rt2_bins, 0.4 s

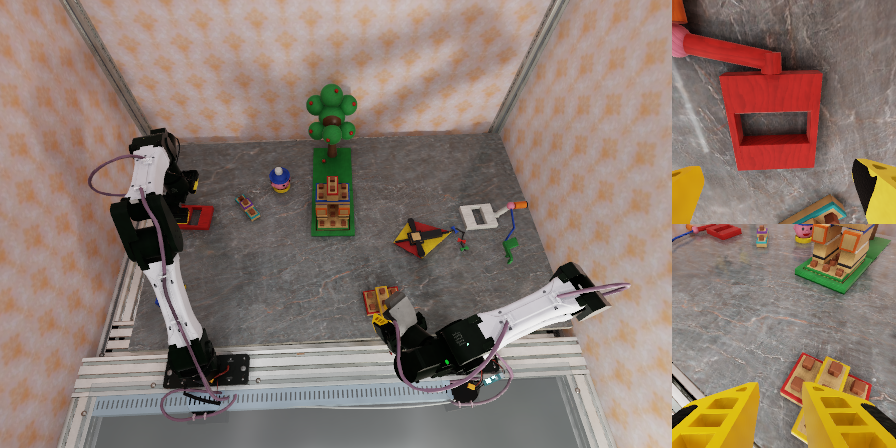R 89 -121 110, 72 54 -45, 60 -80 0, 27. L 447 397 74, 2 -1 -100, 100 -8 2, 92. Camera -175 4 956, 52 -3 -85, -5 -100 0

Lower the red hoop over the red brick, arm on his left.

0 128 128 128 128 128 128 184 129 128 125 128 128 128 1
